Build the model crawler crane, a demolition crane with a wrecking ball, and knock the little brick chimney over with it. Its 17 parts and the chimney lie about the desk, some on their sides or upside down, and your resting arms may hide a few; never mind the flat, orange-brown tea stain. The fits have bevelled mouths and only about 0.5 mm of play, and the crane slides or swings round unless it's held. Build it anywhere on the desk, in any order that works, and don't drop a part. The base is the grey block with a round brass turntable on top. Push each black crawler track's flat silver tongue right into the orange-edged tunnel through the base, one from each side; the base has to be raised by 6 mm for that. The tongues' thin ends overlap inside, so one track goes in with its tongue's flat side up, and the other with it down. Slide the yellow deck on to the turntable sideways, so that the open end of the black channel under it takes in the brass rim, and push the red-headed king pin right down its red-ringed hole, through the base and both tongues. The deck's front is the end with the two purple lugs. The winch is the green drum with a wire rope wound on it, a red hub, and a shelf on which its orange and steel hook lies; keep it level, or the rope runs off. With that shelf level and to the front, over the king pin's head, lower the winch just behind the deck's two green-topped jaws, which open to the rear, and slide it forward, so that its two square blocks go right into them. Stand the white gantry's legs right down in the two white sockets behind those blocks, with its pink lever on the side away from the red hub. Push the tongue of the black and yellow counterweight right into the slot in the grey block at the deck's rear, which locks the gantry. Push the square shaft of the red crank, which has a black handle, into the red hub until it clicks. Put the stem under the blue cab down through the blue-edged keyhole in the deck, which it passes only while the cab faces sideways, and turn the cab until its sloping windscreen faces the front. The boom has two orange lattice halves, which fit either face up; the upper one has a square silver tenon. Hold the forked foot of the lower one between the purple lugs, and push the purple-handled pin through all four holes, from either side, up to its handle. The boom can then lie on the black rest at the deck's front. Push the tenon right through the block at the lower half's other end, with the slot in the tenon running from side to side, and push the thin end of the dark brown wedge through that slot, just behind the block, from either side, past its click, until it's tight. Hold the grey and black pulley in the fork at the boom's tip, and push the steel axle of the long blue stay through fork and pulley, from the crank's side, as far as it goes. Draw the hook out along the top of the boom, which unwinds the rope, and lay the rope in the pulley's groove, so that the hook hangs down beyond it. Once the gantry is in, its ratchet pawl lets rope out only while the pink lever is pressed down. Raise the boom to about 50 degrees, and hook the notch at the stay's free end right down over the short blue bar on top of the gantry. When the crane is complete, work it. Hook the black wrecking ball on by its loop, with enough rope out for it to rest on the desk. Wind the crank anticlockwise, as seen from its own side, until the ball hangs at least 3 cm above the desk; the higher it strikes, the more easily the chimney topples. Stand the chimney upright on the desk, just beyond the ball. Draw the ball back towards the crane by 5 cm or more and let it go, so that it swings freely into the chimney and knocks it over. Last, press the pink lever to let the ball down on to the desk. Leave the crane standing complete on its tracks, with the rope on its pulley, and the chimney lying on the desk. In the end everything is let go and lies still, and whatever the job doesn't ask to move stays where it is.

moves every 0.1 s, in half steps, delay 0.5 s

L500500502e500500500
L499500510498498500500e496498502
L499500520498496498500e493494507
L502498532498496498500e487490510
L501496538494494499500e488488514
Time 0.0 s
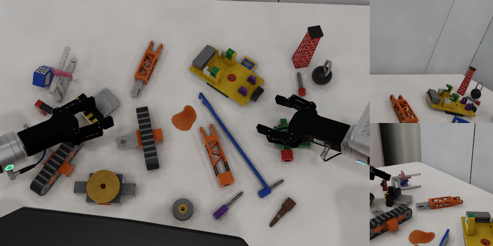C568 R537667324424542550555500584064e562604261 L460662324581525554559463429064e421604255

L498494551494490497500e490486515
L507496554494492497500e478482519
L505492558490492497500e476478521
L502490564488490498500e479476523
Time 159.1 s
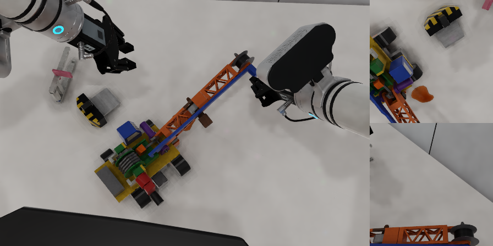C568 R533646333469575559573478565021e566530286 L470639333543589514498486599024e404550280

R495440462492438438500 L434520411545576474500
R436470454488424439500 L455524413551568471500
R409496451485422441500 L473526413557564469500
R397520448479424448500 L520526421564556464500
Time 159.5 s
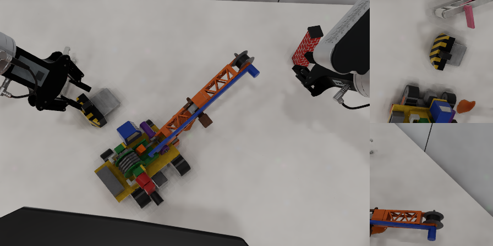C568 R549630331473579554561471573021e573513273 L452642315551586501558465574024e389555267

R405532451478430454500e419522548 L556526431567546459500
R415546452477442465500 L596522450556530463500
R418554454478450470500 L619518469540514467500
R415560462481460476500 L579504488522506479500
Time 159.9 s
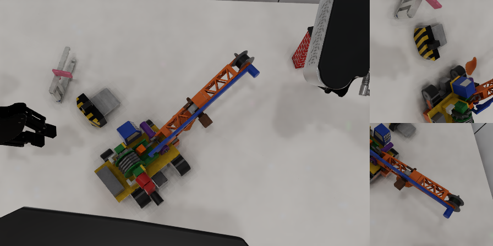C568 R539623322486592537504463593021e565502267 L444645300568573502573432509024e379566250

R411564465483464480500 L530502494503500492500
R413570469486472484500
R412574471486476488500
R412576475489482491500
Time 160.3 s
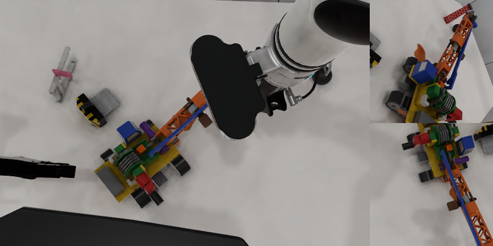C568 R518630313498598520454481587021e547508275 L460649291585551511551424459024e379581236

R416578476491488493500e409590495
R416582476493490493500e411598485
R413582479495492495500
R453554480496496497500
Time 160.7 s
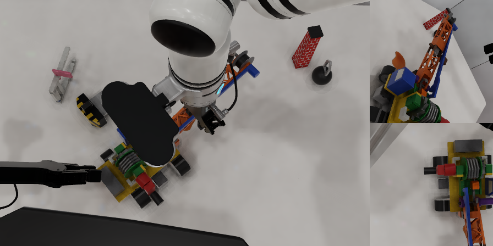C568 R498642309504599512434494575021e528522281 L464649291587548511548423458024e382586234

R494524483
R505504495
hold
hold
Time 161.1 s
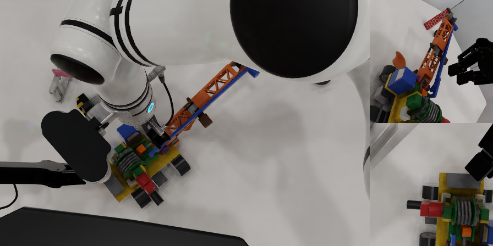C568 R479657308506599509429498570021e514537281 L463649290587548511548423458024e382586234

hold
R501514506500508500500
R501526510500516500500
R502524504498512500500
